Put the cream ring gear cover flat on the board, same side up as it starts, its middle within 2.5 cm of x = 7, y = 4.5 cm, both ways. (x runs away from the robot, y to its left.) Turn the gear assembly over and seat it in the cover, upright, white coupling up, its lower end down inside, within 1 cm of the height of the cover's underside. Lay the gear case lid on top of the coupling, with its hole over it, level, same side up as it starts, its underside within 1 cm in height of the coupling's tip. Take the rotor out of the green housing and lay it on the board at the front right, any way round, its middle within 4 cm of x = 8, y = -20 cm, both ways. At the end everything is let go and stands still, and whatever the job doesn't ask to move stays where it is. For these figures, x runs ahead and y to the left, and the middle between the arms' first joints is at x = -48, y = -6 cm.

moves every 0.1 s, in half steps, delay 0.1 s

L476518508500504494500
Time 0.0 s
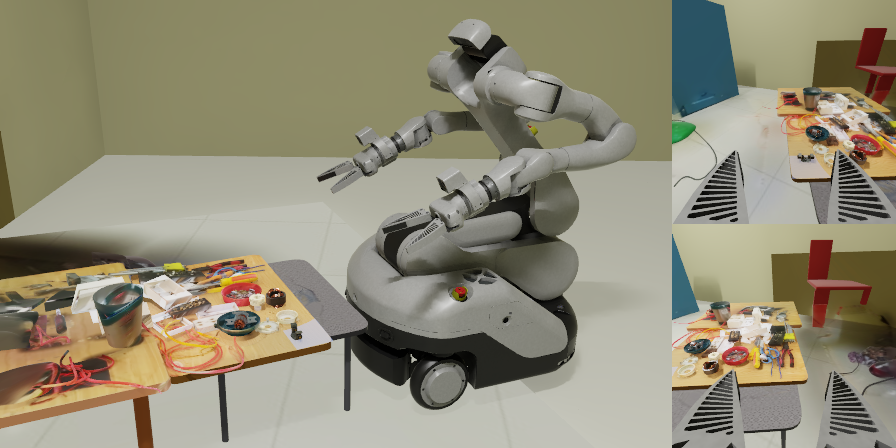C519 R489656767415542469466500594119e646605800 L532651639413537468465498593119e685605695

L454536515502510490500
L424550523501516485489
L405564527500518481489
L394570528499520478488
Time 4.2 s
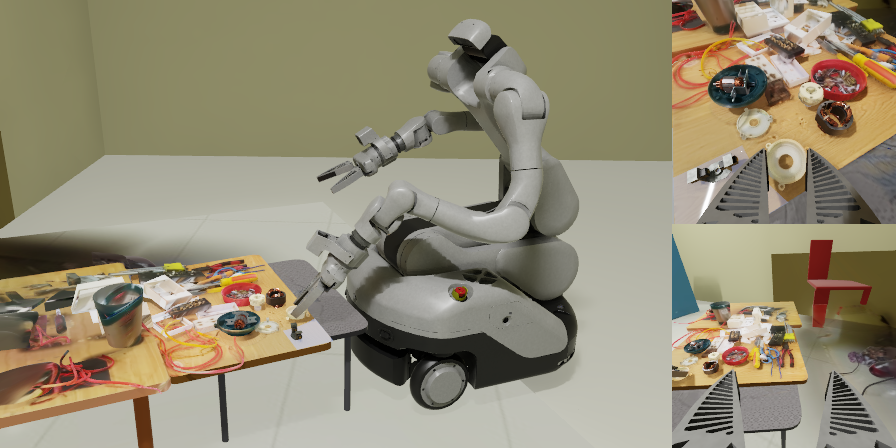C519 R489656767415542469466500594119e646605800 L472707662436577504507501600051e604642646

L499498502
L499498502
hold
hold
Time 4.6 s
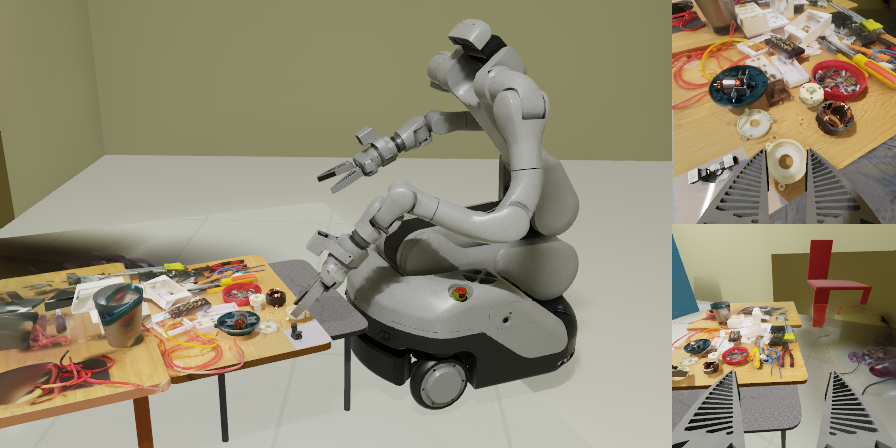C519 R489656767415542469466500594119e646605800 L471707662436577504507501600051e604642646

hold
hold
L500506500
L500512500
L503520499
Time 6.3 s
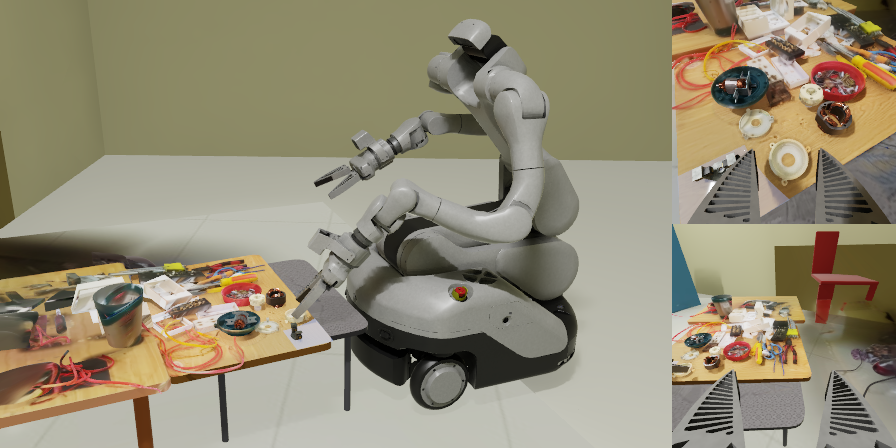C519 R486660762417546468463499593116e639615803 L472704661435576506507497600079e606642644

R443538380508480490488 L498458499559486506492
R441540381508480490494 L495476509568486507495e522500497
R439538380510480491489 L490482503570484506492e517496493
R441538381510480491493 L491482495568484505495
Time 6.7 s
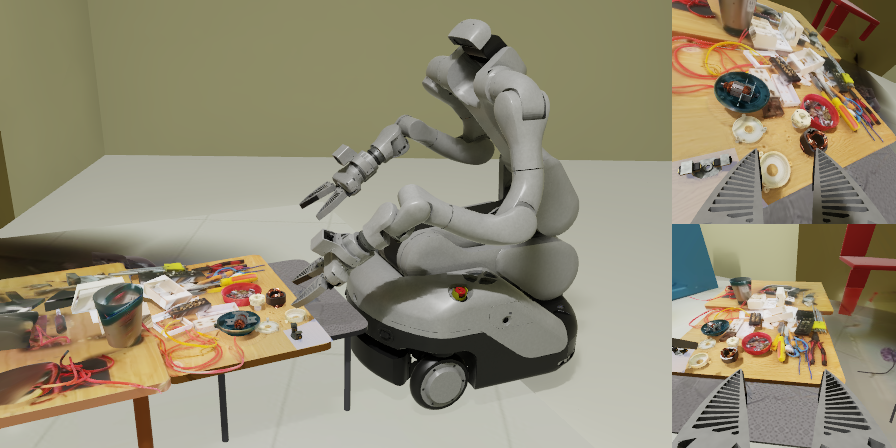C519 R477670740426555461452499588099e613639800 L471695661430565530499456590069e610642644

R440536383510480491489 L489480494569484508491
R440538385508482490493 L486478497571484509494
R442540383508482490489 L486478497569482508492
R446540378509480488493 L486474497569482508495
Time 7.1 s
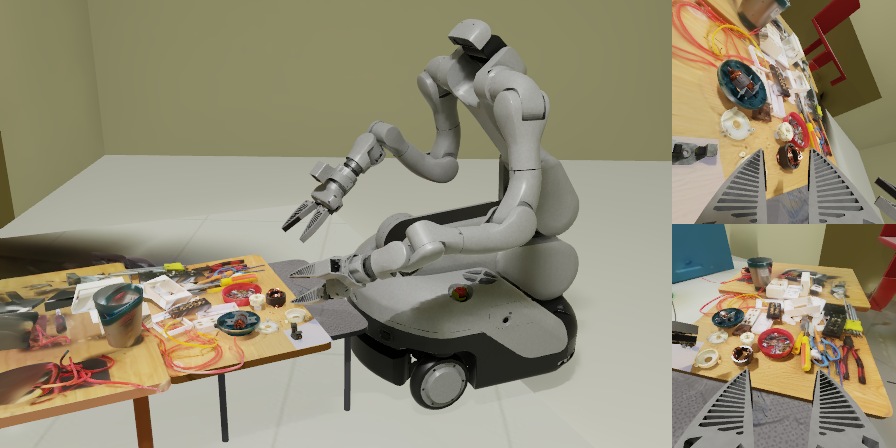C519 R465680718436563456441497581084e584650790 L470691660423541548493419558057e610642644

R446540378510480489489e334494478 L486474497569484508492e483490483
R443540388512480490493e339480470 L486476493568484507495e477486477
R436544390514480490489e352468451 L492488482554486504495
R434538389512482490493 L491488488543488505500
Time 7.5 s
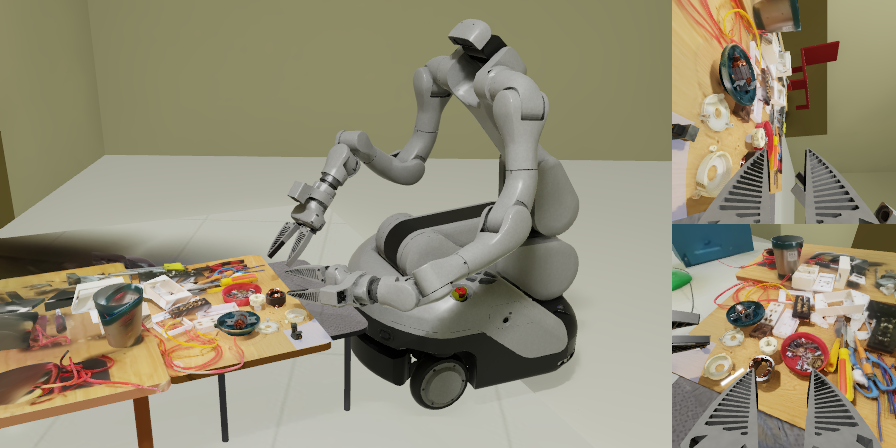C519 R457690696449571452431499572068e558649782 L468686660416512552494401513047e607641643

R447526404507484492492 L491490495523494502500
R461518414505486493500 L495494496508498501500
R480508450503492497500 L496492499
R495498477 L500496500
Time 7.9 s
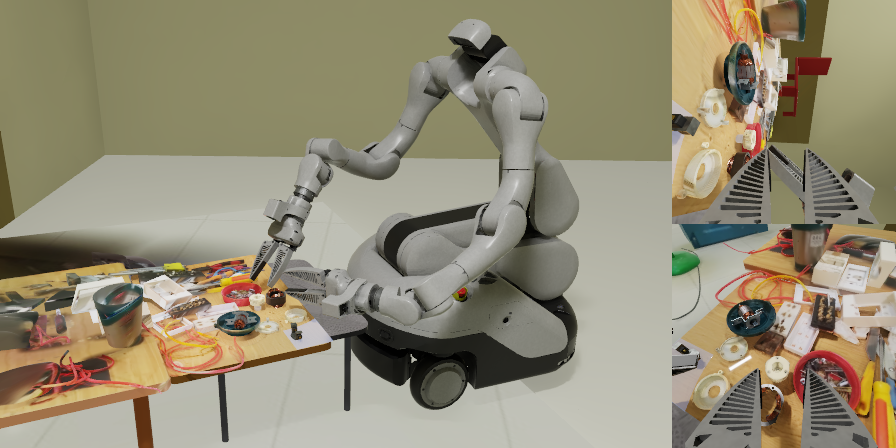C519 R447697680458577452425500566059e539642773 L467685658413504550495400499045e604641642

R505498491 L500496500e501494492
R509502493 L500496500
R509502493 L500504494
R509502493
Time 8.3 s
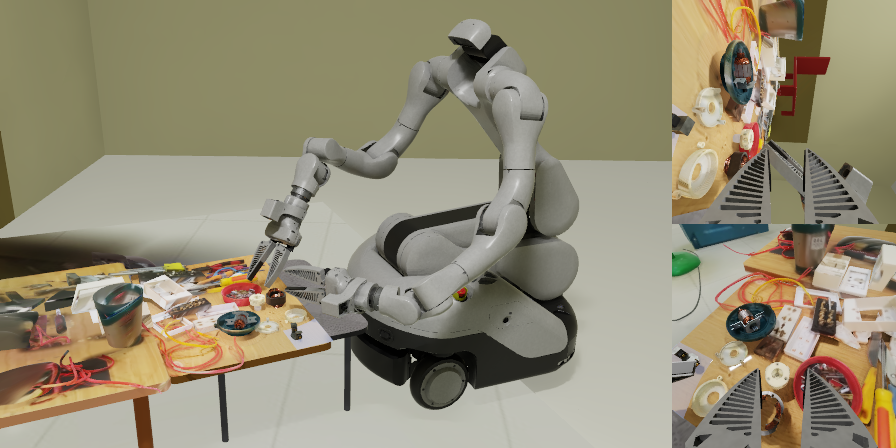C519 R446696679458577452425500566059e538641771 L467684658414503550495400498045e604640642

R506502496
R503502497
hold
hold
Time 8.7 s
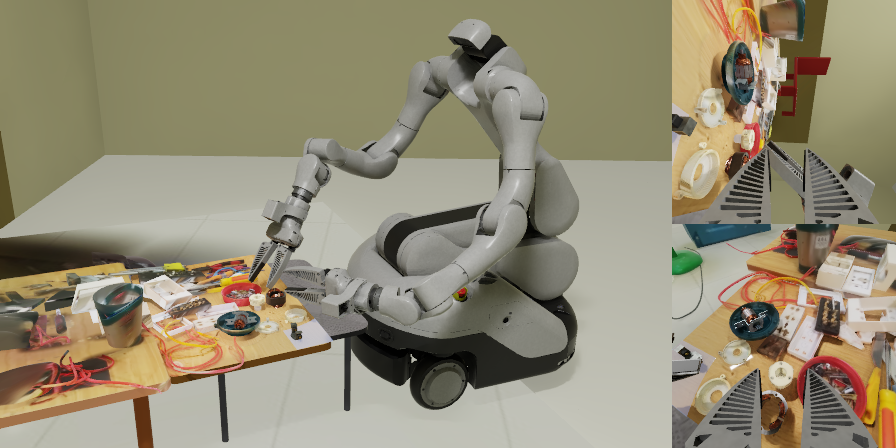C519 R447697678459577451424500565059e538641771 L467684659414503550495400499045e604640641

hold
hold
R498500499500486500500
R496500499500470500500
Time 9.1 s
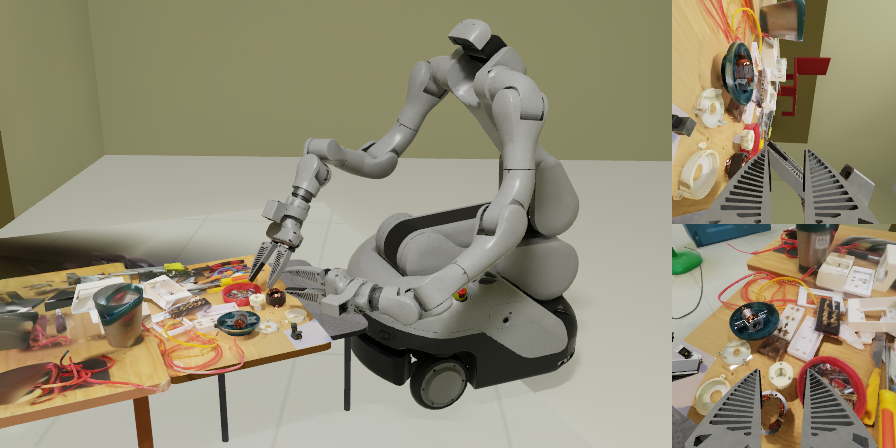C519 R448697677460577450423500563059e536640773 L467684658413503550495400498045e604640641

R484498509501454503500
R477494511501442503500
R462510510501456504500
R450522503500474506500
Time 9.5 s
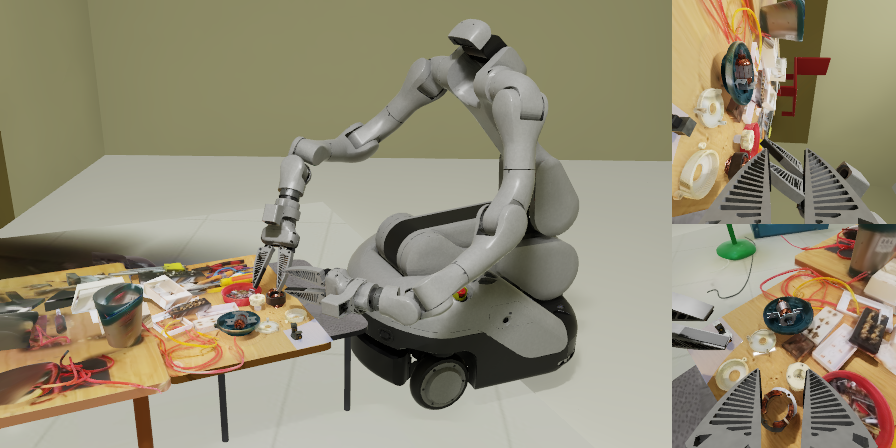C519 R450699675480577439406501533059e523633784 L467684658413503550495400498045e604640641

R474532489499488502500
R482528485
R496516488500500500473
R502506494500500500473
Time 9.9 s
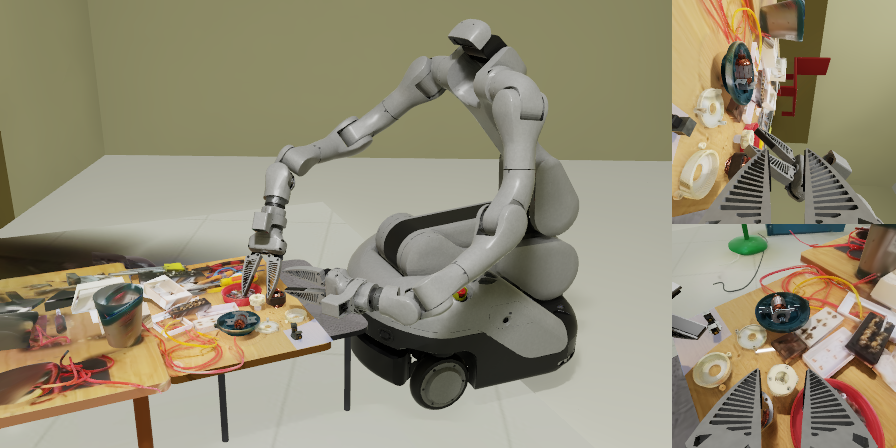C519 R445705674484577438403500525051e518629783 L467684658413503550495400498045e604640641

R501500498500500500489
R500500500500500500494
R500500500500500500494
R500500500500500500494
R502476501500500500504
R504452501
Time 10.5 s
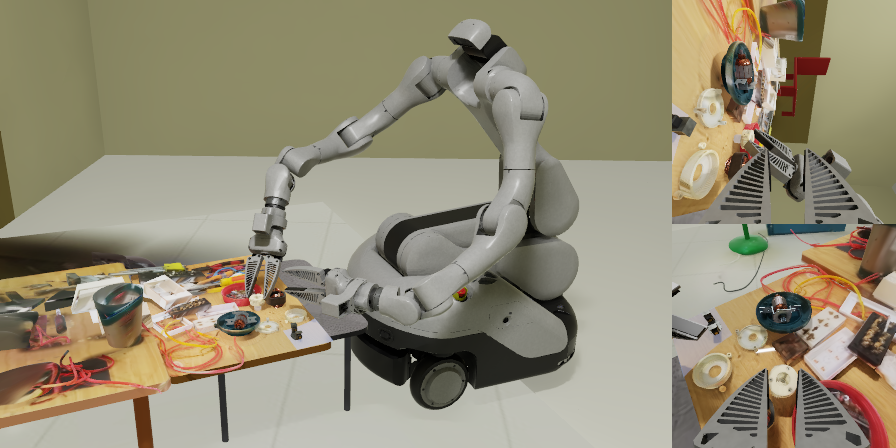C519 R446705673484577438403500525038e518629783 L467684658413503550495400498045e604640641

R505436504488510487500
R502428505475522474500
R506456513467532463500
R514482514463534455500
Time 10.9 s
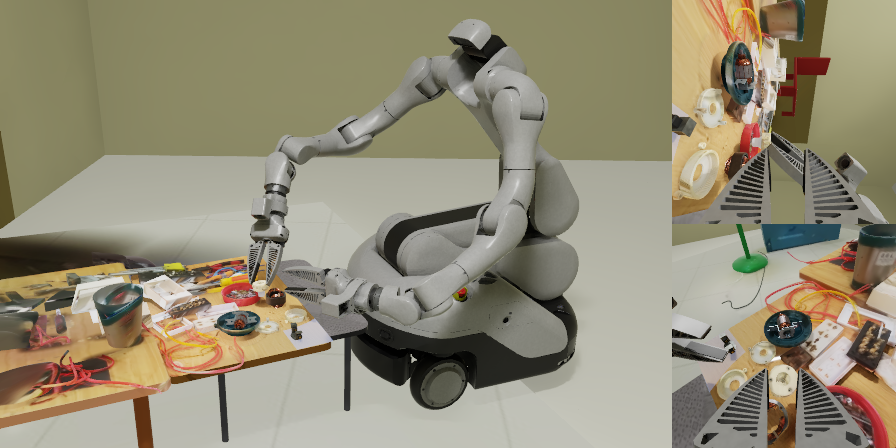C519 R448693672487571431406514531038e519629785 L467684658413503550495400498045e604640641

R516498514461536450500
R515496512459536449500
R515496512458536451500
R513494511458534451500
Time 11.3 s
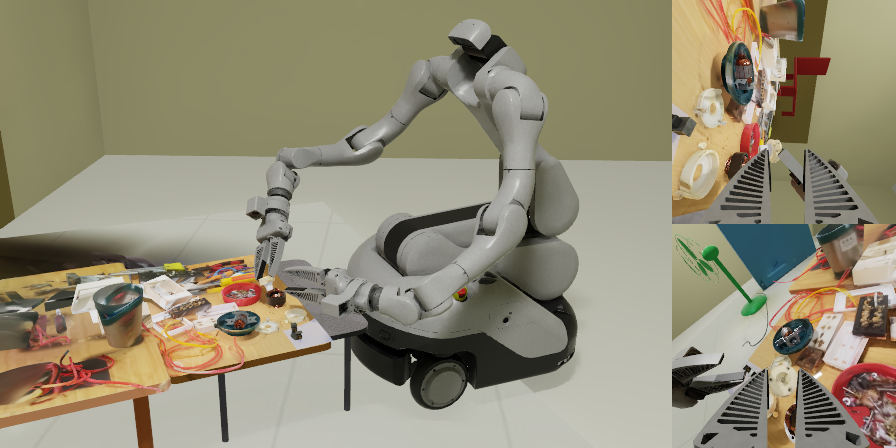C519 R452690673491553416426553542038e528636787 L467684658413503550495400498045e604640641

R515496512458534451500
R513494511456534450500
R513494511456534450500
R510494512456534450500
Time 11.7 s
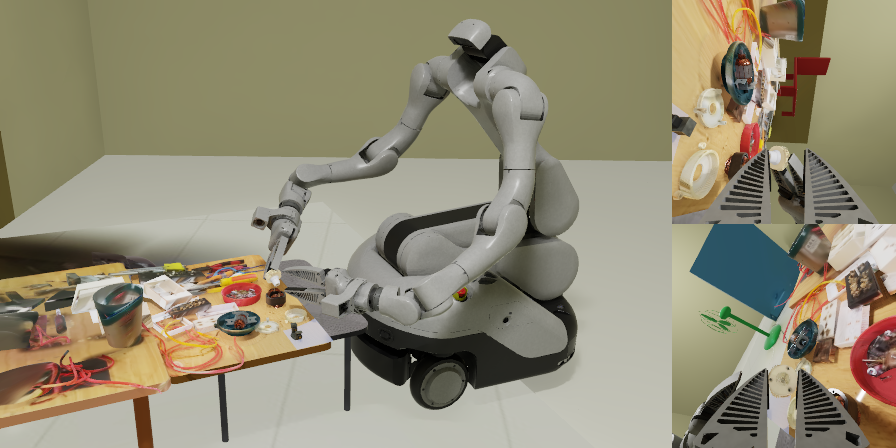C519 R456688674485530406459585534038e540643785 L467684658413503550495400498045e604640641

R510494514458532451500
R509496516458532451500
R508496513464526459500
R509500512471520468500
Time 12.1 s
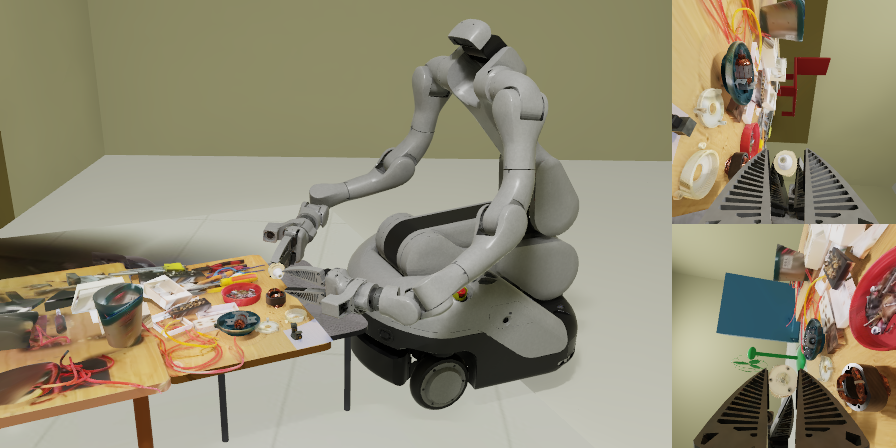C519 R458685675472510404494599512038e551647780 L467684658413503550495400498045e604640641

R497500514485512482500
R493502514494506494500e511500487
R488498515e503500491
R491496512
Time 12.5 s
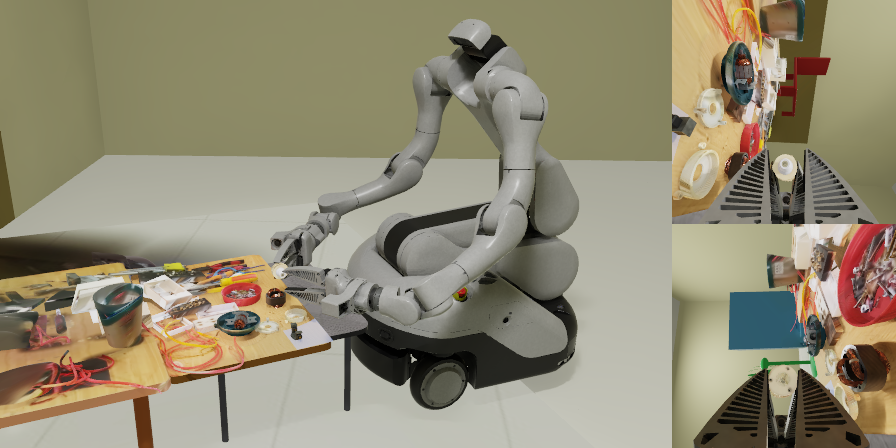C519 R460685675467504406504600503038e556648777 L467684658413503550495400498045e604640641

R489496513
R486498514
R492498510
R496498505
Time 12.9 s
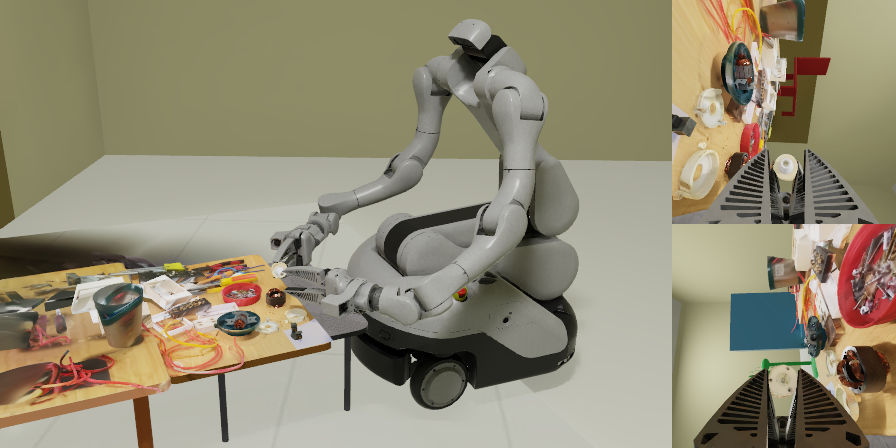C519 R459685676467504406505600502038e556648777 L467684658413503550495400498045e604640641

hold
hold
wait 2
L493500514
L483500530
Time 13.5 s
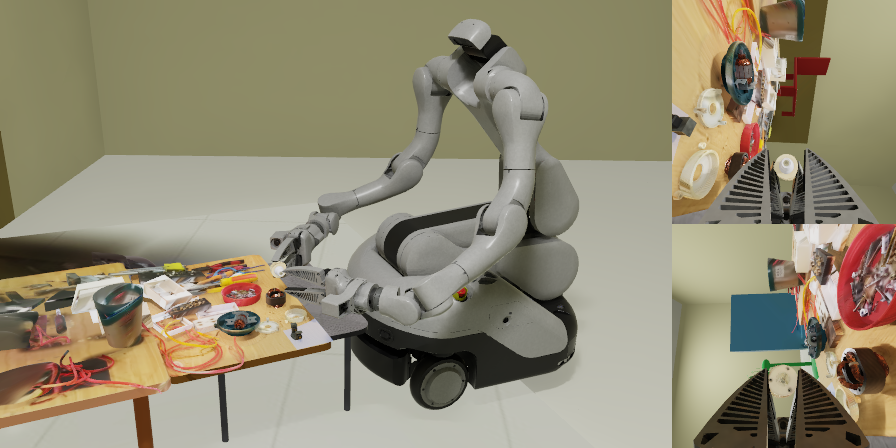C519 R459685676466503406505600502038e556648777 L466685659413504550495400499045e604640642

L476496544
L472496549
L478496543
L484494533
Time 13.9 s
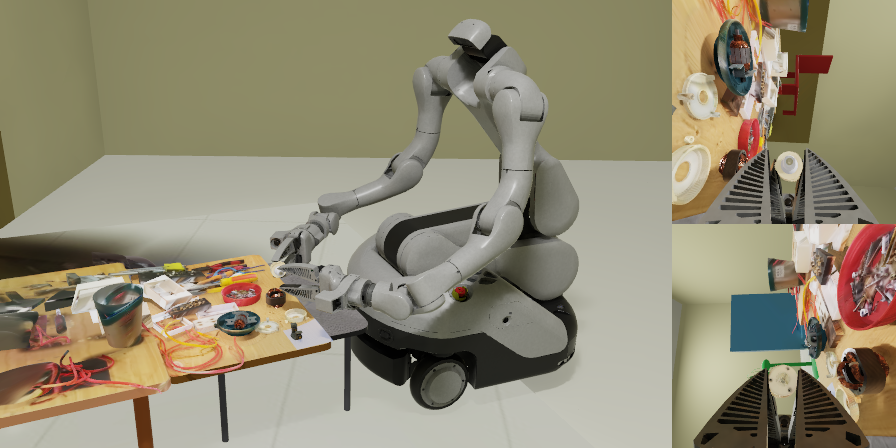C519 R459685676466503406505600502038e556648777 L462685666413504550495400499045e603643646

L491494518499500502464
L495494507499500502464e505498498
L499496502500500500482e505498493
L501500498500500500493
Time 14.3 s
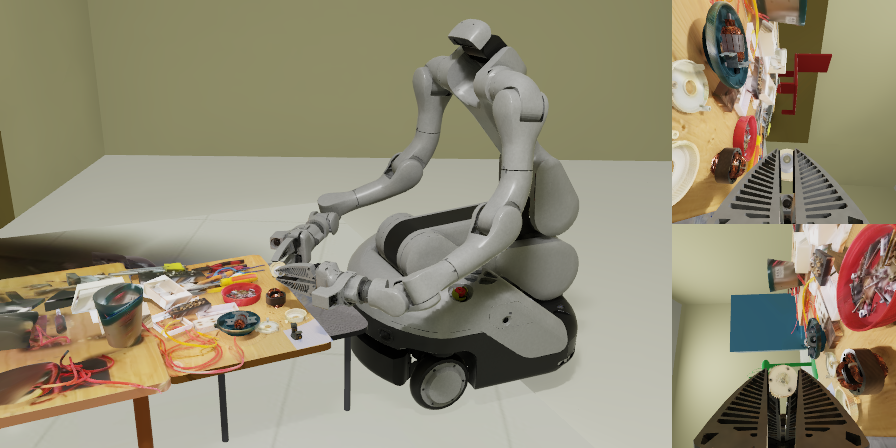C519 R459685676466504406505600502038e556648777 L461685670413503550495400499016e603643648

L500500500500500500493
L500500500500500500493
hold
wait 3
R500500500500500500533
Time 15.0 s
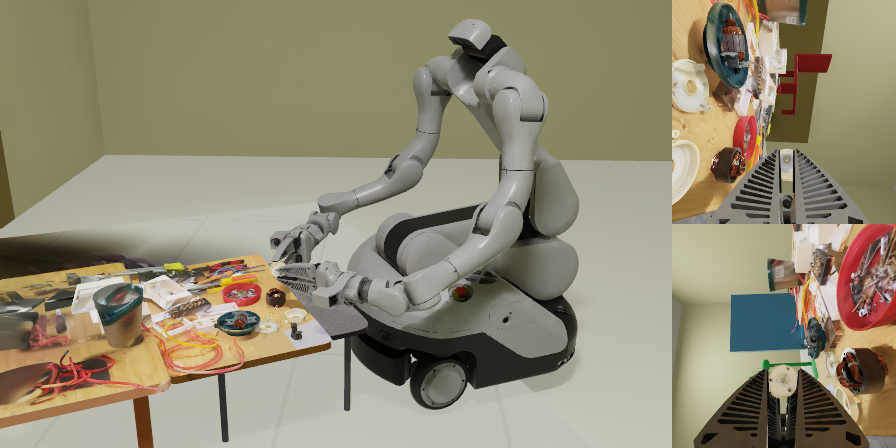C519 R459685676466504406505600502038e556648777 L461685670413503550495400498016e603643647

R500500500500500500533
R500500500500500500522
hold
hold
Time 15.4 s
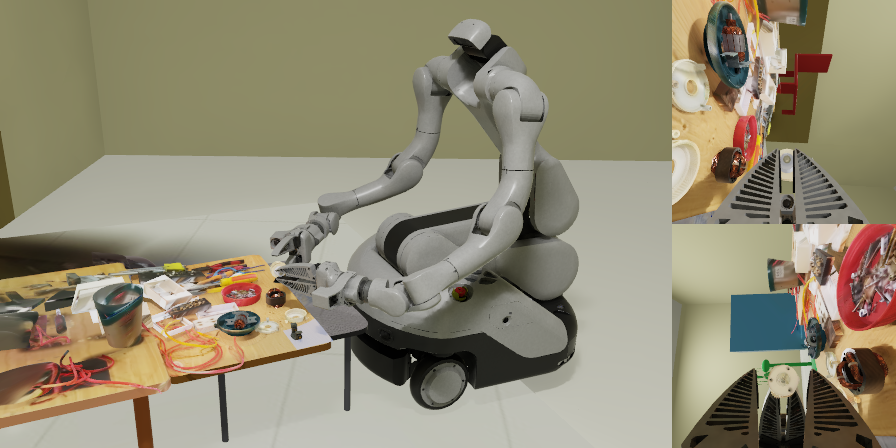C519 R459685676466504406505600502068e556648777 L461685670413503550495400498016e603643647

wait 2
R503498522
R507494545
R513490581508502503500 L507504498482502498490
R521488606512504507500 L513510494465506496490
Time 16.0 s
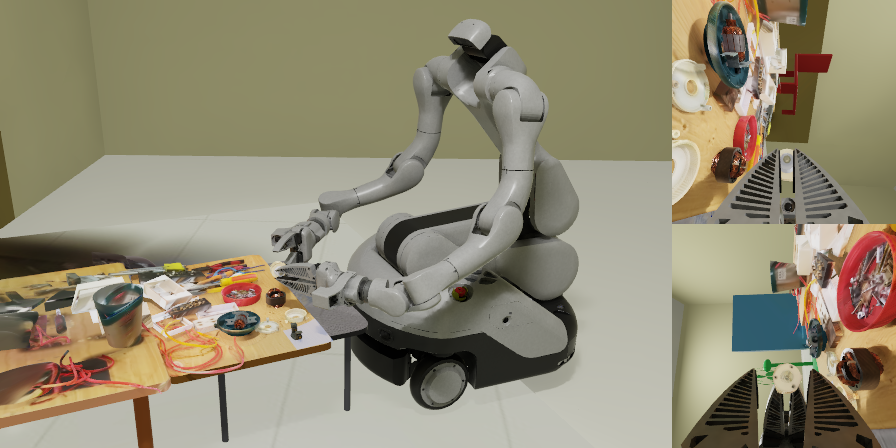C519 R459683682466503406504600502069e559649780 L461685670414505550495400501016e604643647

R536480617529506519506 L522516491447510494490e540494485
R546478619547510528506 L529524489436514490490
R554468615555512535509 L531518486429514489490
R556466616555512535507 L533520486427516491490
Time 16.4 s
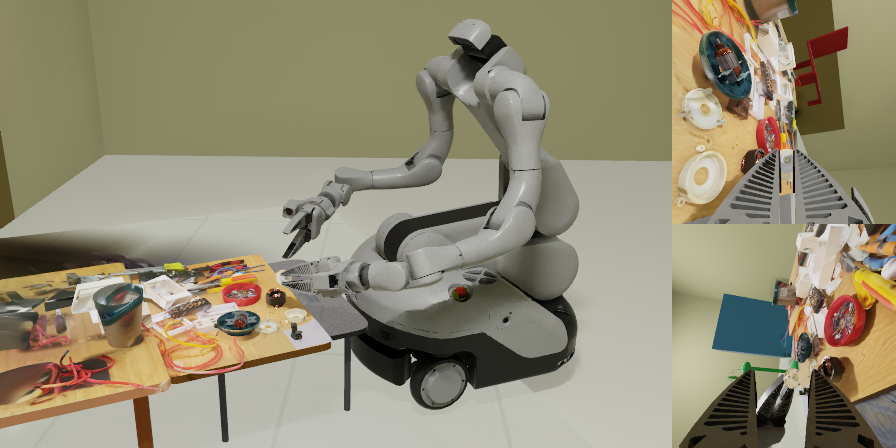C519 R465678704459519411490596525074e576650793 L465688668418529550490408538016e610642645

R551468618557514536509 L535520491427516491490
R549468618559514538506 L534522489428516489490
R549466618559514538508 L533520491429516489490e507480469
R548464619559514536506 L533518486428516489490e498476463
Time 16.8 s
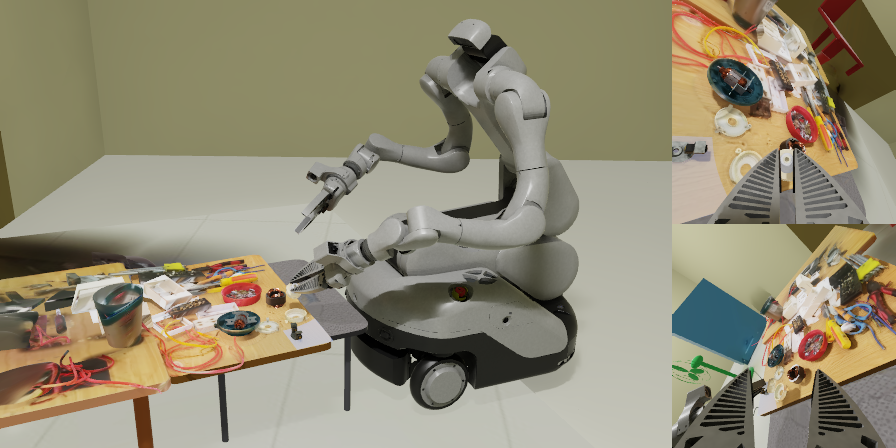C519 R474670726443538427470573561083e600644805 L471693666426558535491440579016e614641642

R549464618557514536509 L531518479427514491490
R549462618557514536507 L526514480429516491490
R551462612555512535508 L520508486443514492490
R553462602552510534506 L516502486455510494490
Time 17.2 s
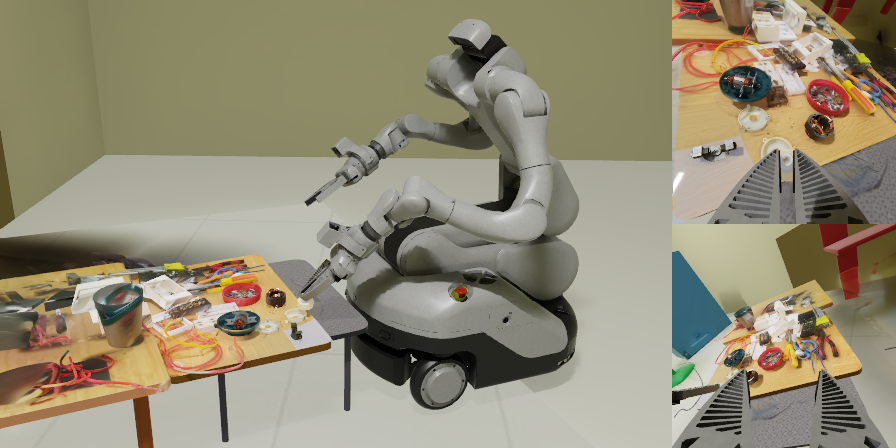C519 R480662752425545452464532588093e624627815 L477698664434575510498485599016e611638637

R553474572538508524506 L506500489475504498490e484480475
R544482556530506517500 L501498496492502499490e491474467
R526494528516504508500e528436516 L497496486
R514502503 L498500493
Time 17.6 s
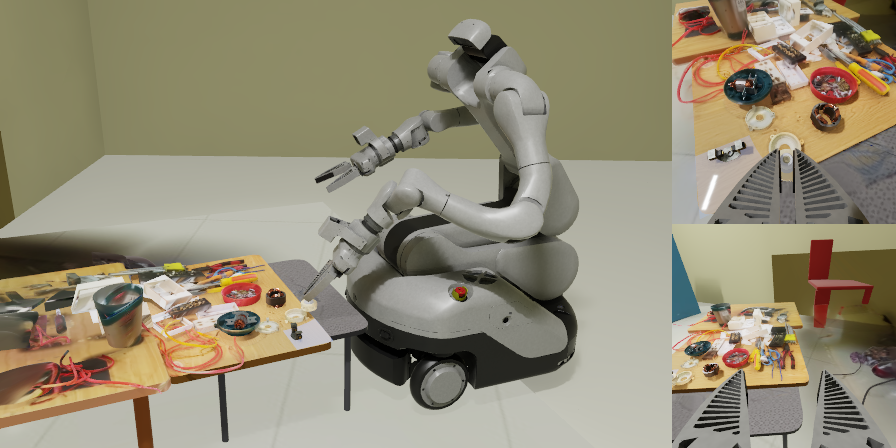C519 R487656768415542469466501594098e640604820 L479698662436577500501500600016e608635634

R506504494
R504502495
R504502495
R504502495
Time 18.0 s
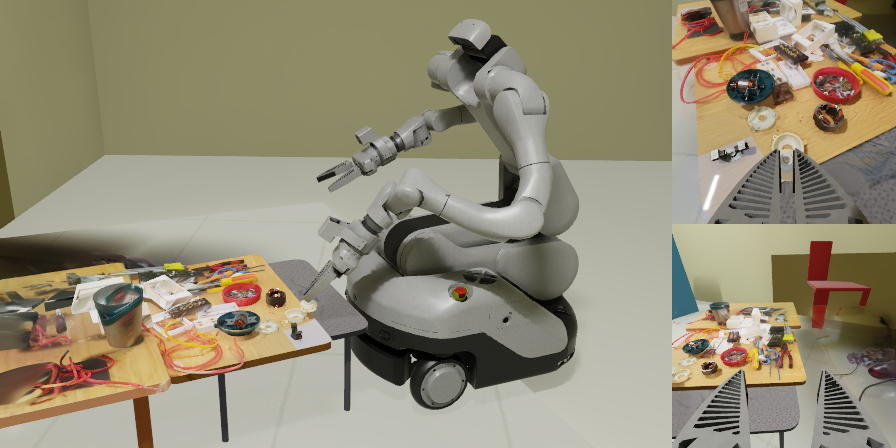C519 R488655768414542469466500594098e641601822 L479698662436577500501501600016e608635633

R503502497
hold
hold
hold
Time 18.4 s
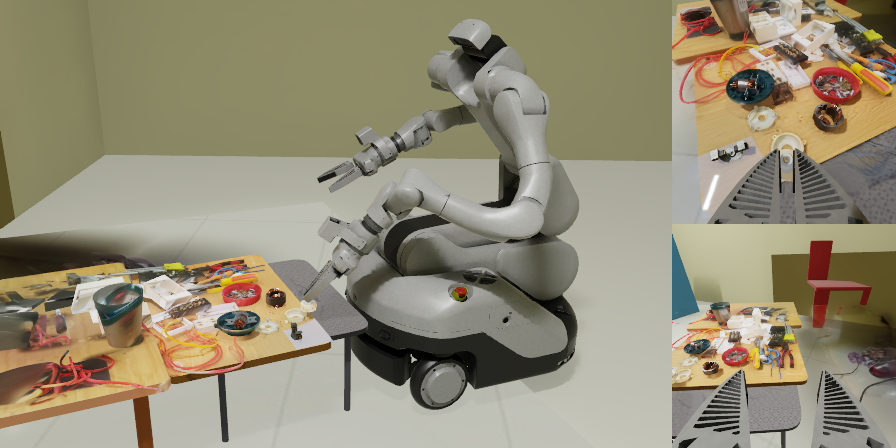C519 R489656767414542469466500594098e641601822 L479698662436577500501501600016e607635633

hold
L478502503
L458504504
L452504498
L458506493e466480481
L477510494e480478478
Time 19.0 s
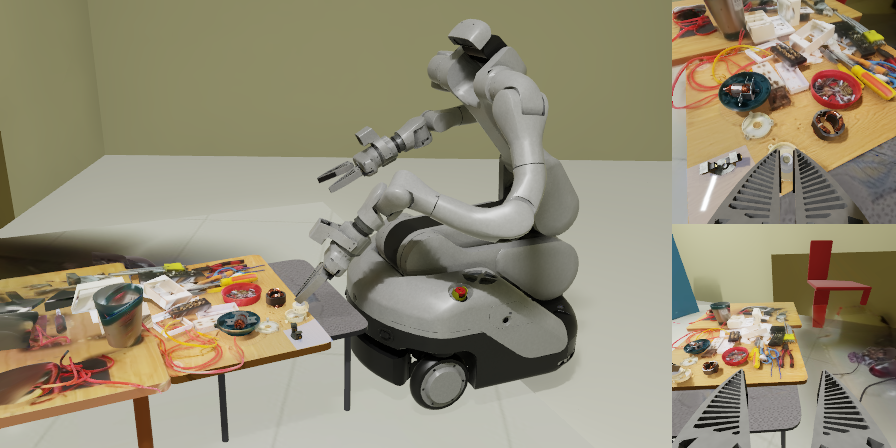C519 R489656767414542469466500594098e641601822 L473700664436577501501500600016e602634633

L489508483
L498510489
L499512496
L499514496
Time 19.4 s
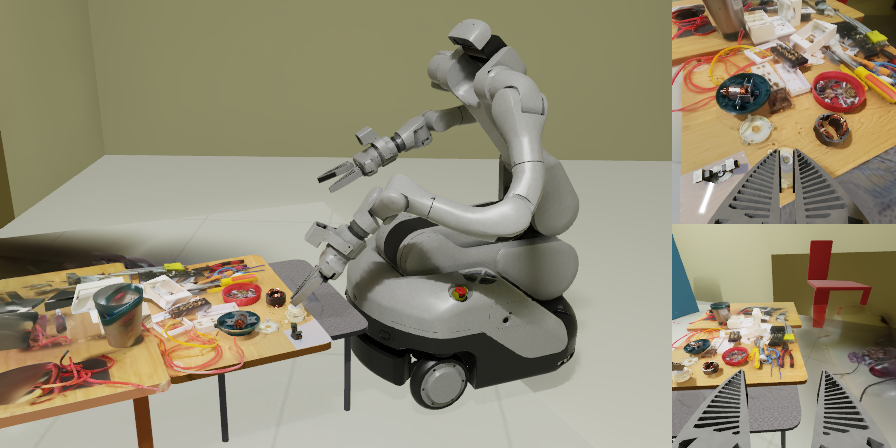C519 R489656767414542469466500594098e641601822 L470702663435576501501500600016e600632631

L502518494e500490489
L506518494e500490487
L509516493
L511516493
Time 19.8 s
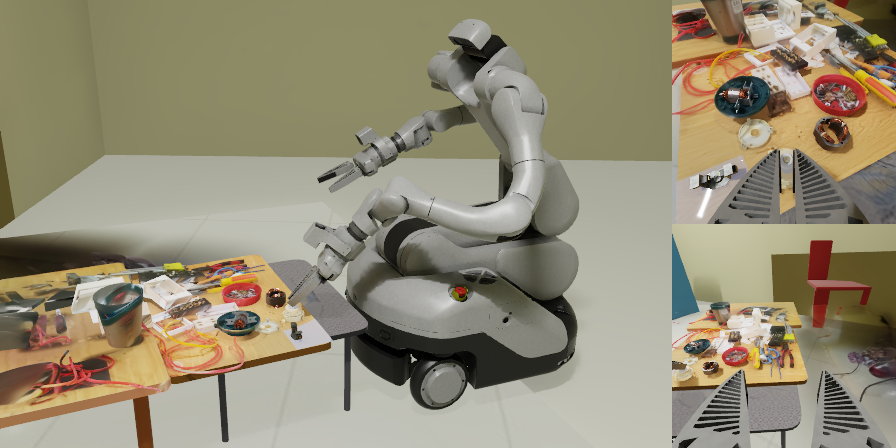C519 R489656767414542469466500594098e641601822 L469702663434575501501499600016e599630630

L513514494
L513514494
L512514496
L510514495
L510514495
L508508496
L503502499
L503498499
L503494497
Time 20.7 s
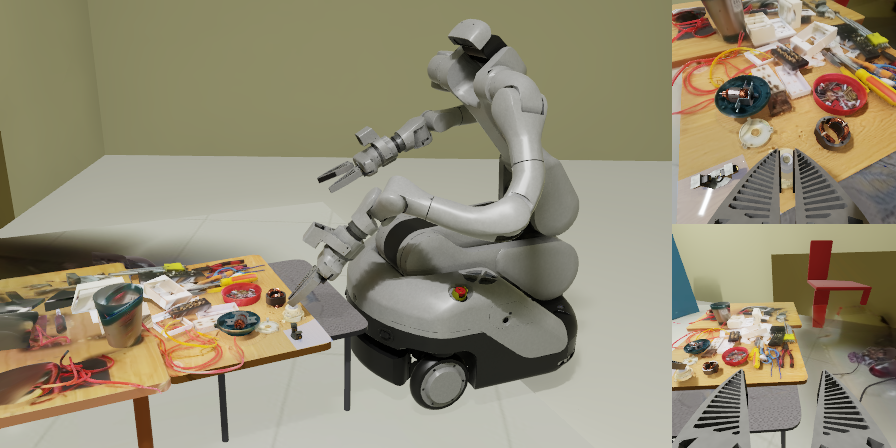C519 R489656767414542469466500594098e641601822 L469702663435576501501500600016e599630630

L503496497
Le500494494
Le500494494
hold
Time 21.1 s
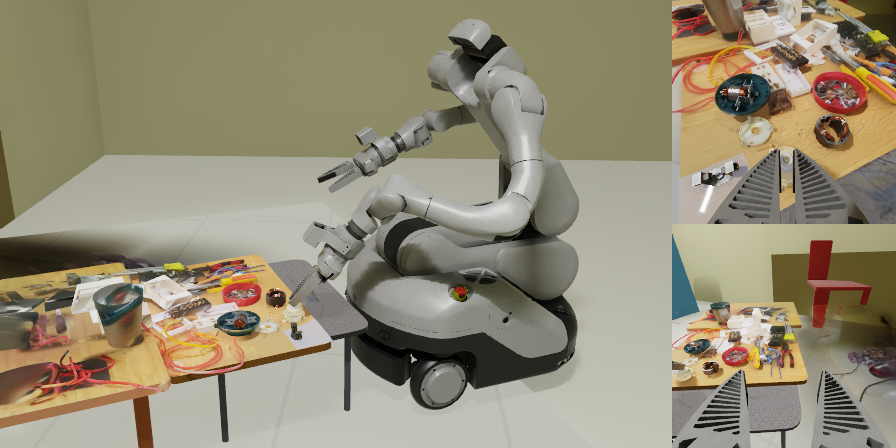C519 R489656767414542469466500594098e641601822 L469702663436577501501500600016e598630629

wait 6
L500504500
L500508500
L500510500
L501512496
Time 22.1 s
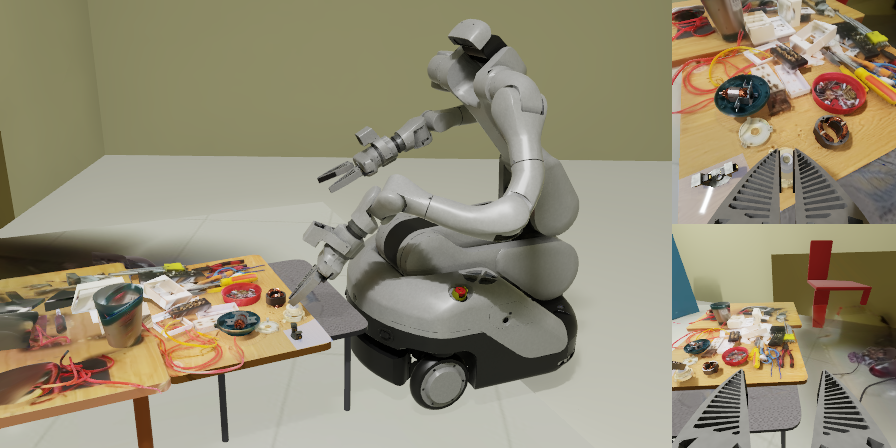C519 R489656767414542469466500594098e641601822 L469702663436576501501500600016e598630629

L501514496
L504518495
L506516496
L508516496
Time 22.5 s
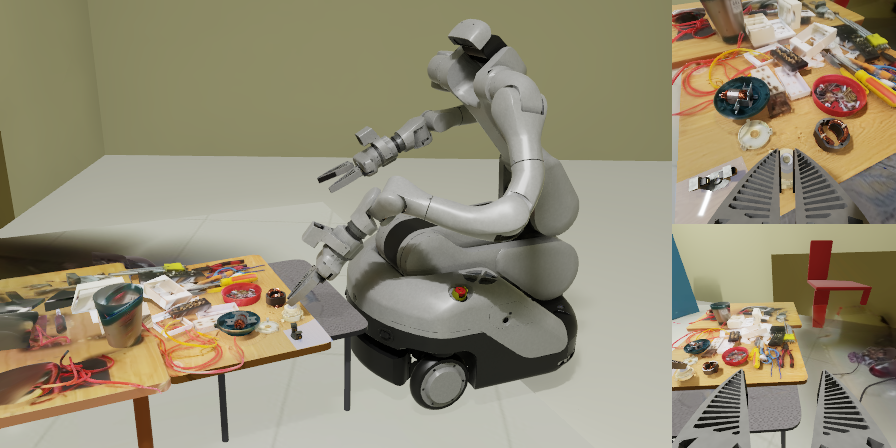C519 R489656767414542469466500594098e641601822 L468702663435576501501500600016e598630629

L508516495e500494494
L508516495e500494494
L510514495
L510516495
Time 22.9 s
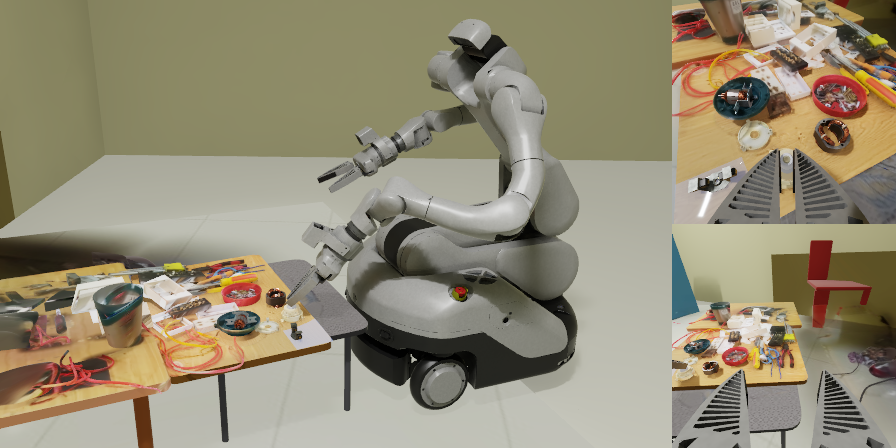C519 R489656767414542469466500594098e641601822 L468702663435576500501500600016e598629628

L505508498
L503504499
hold
hold
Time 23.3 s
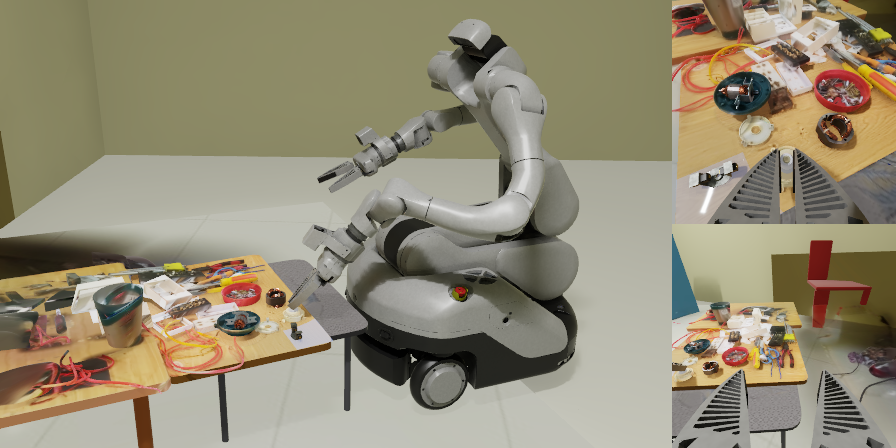C519 R489656767414542469466500594098e641601822 L469704663436576500501501600016e598629628

hold
L502502501500500500529
L502500501500500500529
L500500500500500500522
hold
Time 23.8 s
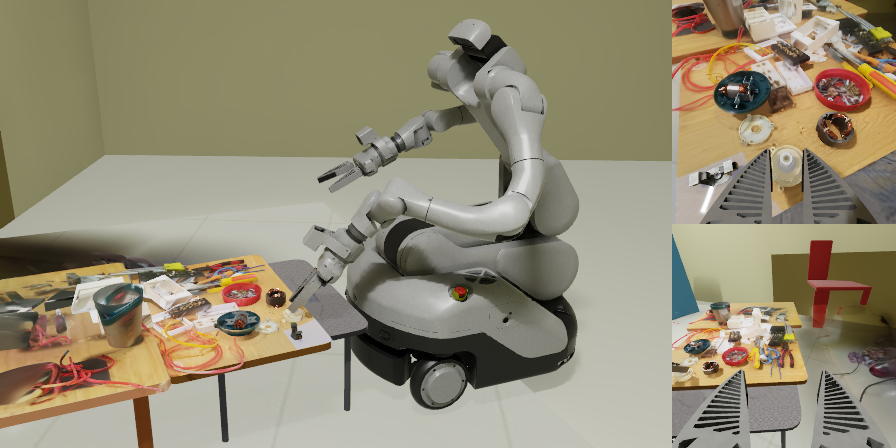C519 R489656767414542469466500594098e641601822 L469704663436577500501501600042e598629628

hold
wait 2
L492476493500494500500
L486454486500490500500
L462464463499466502519
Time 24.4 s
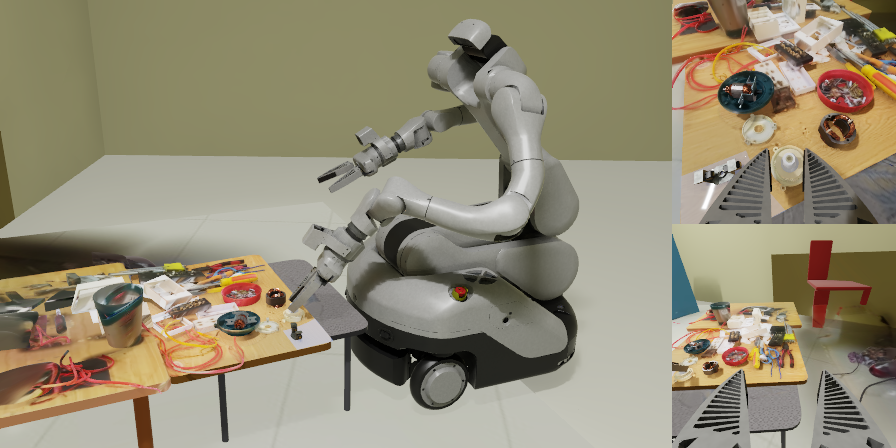C519 R489656767414542469466500594098e641601822 L469702661436577498498501600043e596630630

L446490444499444502519
L449504458504446501519
L455500471506458502510
L473496480501476503506e473520550
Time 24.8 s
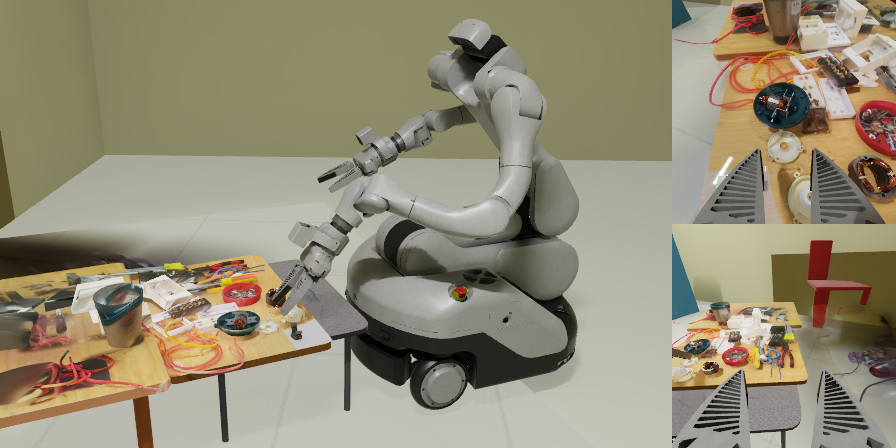C519 R489656767414542469466500594098e641601822 L461700651440577478467501594066e589636641

L488496493499492502500e491514531
L498502506
hold
L501500496
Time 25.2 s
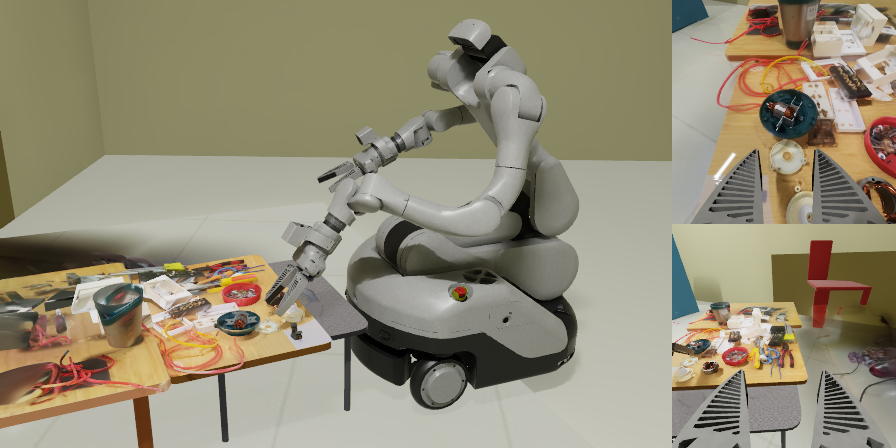C519 R489656767414542469466500594098e641601822 L458699650441576474460500592069e586638646

hold
hold
hold
hold
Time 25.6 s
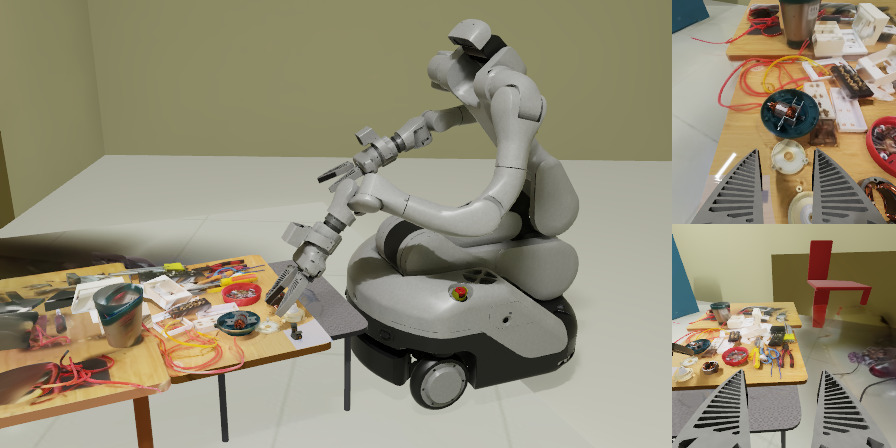C519 R489656767414542469466500594098e641601822 L458700649441576474460501592069e586638646

hold
L486514497
L474528495
L474538491
L476540489e488506521
L486534491e495512526
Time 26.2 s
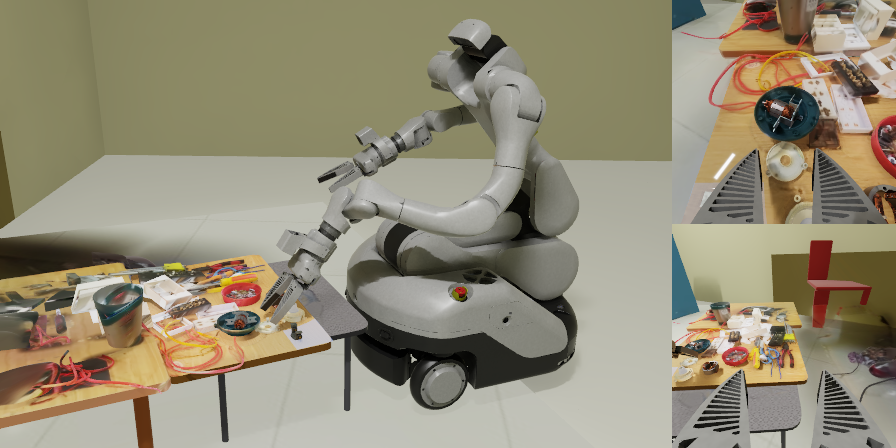C519 R489656767414542469466500594098e641601822 L454705648441576474460501592069e584638646

L498530510
L504522508
L502514501
L501508498
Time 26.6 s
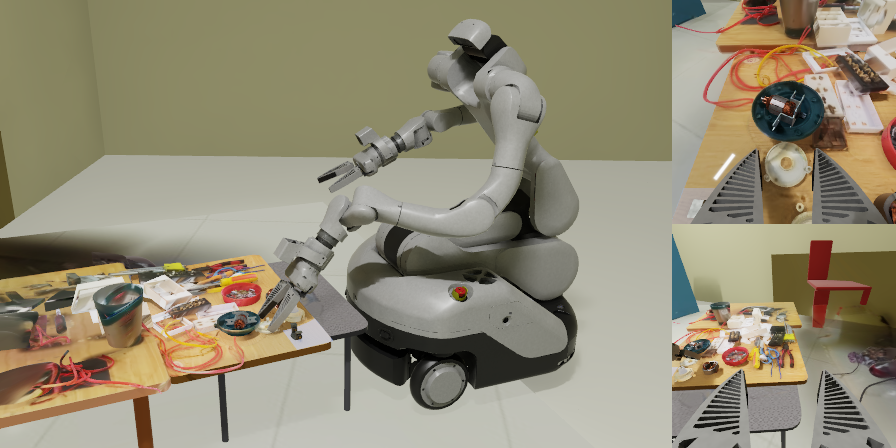C519 R489656767414542469466500594098e641601822 L453710648441576474460501592069e583639649

L501504498e502506511
L501502498500498500473e502506511
L502504507503500499473
L501502503500500500487
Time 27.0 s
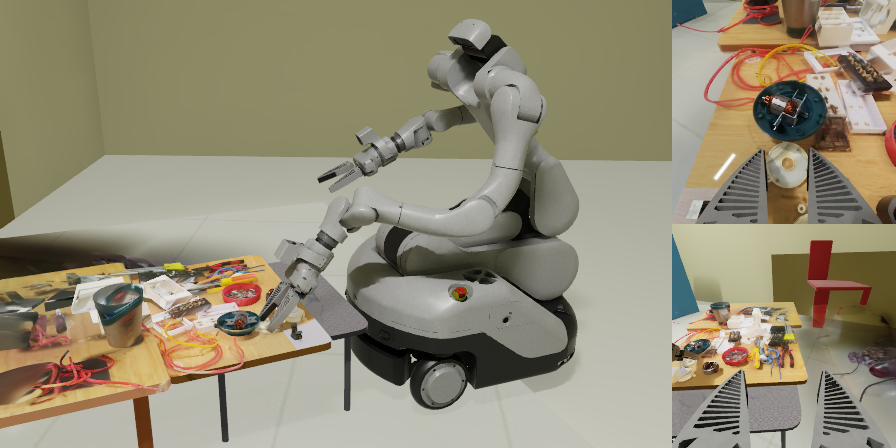C519 R489656767414542469466500594098e641601822 L453710648441576473460501592051e584640651

L502502501500500500495
L499502502500500500495
L502502501500500500495
L519496507500500500505
L535490515
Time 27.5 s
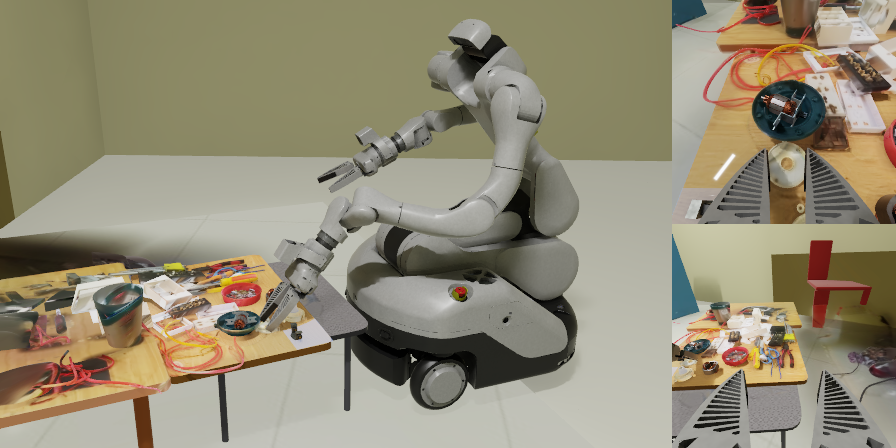C519 R489656767414542469466500594098e641601822 L454710648441576474460501592047e584640651

L533458514
L526430511e515518535
L537436539502526501500e537514505
L558460574502550501500
